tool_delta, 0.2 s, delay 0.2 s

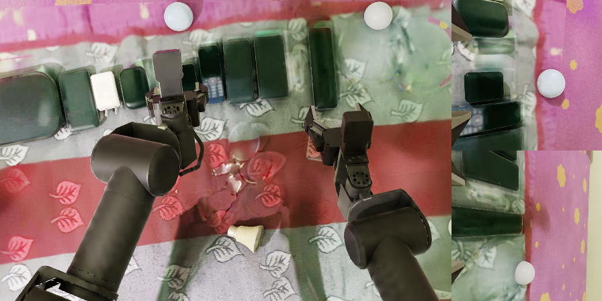R 212 1056 258, -5 53 85, 100 0 6, 81. L -95 1049 292, -7 81 59, 99 0 12, 75. Camera 1130, 0 99 16, 100 0 0

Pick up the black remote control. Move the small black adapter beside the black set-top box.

R502498513500500501499 L506510507501498499501
